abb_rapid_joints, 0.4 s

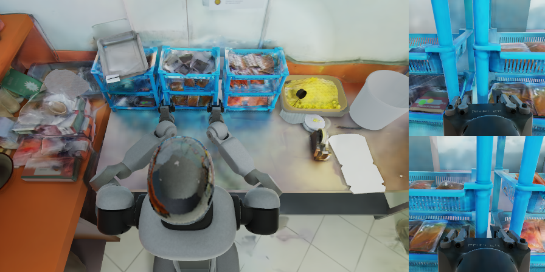R joints -39 74 -10 86 40 -23 39, 717 -110 99, 95 -2 -32, -2 -100 0, 39. L joints 36 -61 16 -88 -56 17 -50, 719 167 92, 94 10 -34, 11 -99 -1, 39. Camera -182 -44 1193, 51 0 -86, 0 -100 0
T_ROB_R: MoveAbsJ [-39.4,73.9,-10.2,86.1,40.1,-23.3,39.4], vmax, fine, tool0;
T_ROB_R: g_MoveTo 39.2;
T_ROB_L: MoveAbsJ [36.2,-61.1,16.3,-88.1,-56.4,16.8,-49.6], vmax, fine, tool0;
T_ROB_L: g_MoveTo 39.3;

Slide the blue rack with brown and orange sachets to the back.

T_ROB_R: MoveAbsJ [-42.2,72.9,-9.7,91.4,40.5,-24.6,42.1], vmax, fine, tool0;
T_ROB_R: g_MoveTo 40.5;
T_ROB_L: MoveAbsJ [38.5,-60.1,15.7,-93.3,-57.1,17.6,-53.1], vmax, fine, tool0;
T_ROB_L: g_MoveTo 40.4;
